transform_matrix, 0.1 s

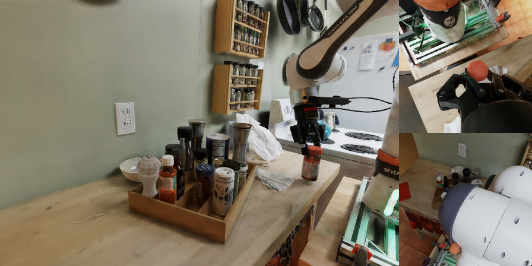R 220 7 114, -33 18 -93, 43 90 2, 56. Camera 59 753 327, 66 -71 -24, -73 -69 3
matrix: -0.839 0.434 -0.328 0.220 0.397 0.901 0.175 0.007 0.371 0.017 -0.928 0.114; gripper: 0.056

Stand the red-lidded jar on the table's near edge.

matrix: -0.840 0.424 -0.339 0.226 0.393 0.906 0.159 -0.004 0.374 0.001 -0.927 0.105; gripper: 0.016
